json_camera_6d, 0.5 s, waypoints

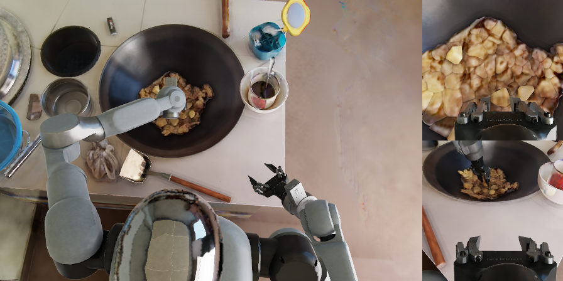R 154 101 1141, -44 -36 82, 80 -57 18, 67. L -143 -139 1421, -3 -4 100, 100 -2 3, 35. Camera 1211, 1 -31 -95
{"right": {"position": [0.154, 0.101, 1.141], "rotation": [-0.404, -0.738, -0.541, 0.803, -0.569, 0.176], "gripper": 0.067}, "left": {"position": [-0.143, -0.139, 1.421], "rotation": [-0.022, -0.999, -0.036, 0.999, -0.023, 0.029], "gripper": 0.035}}

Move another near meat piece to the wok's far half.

{"right": {"position": [0.082, 0.117, 1.141], "rotation": [-0.541, -0.649, -0.535, 0.645, -0.728, 0.231], "gripper": 0.046}, "left": {"position": [-0.182, -0.233, 1.441], "rotation": [-0.026, -0.999, -0.031, 0.999, -0.026, 0.024], "gripper": 0.029}}
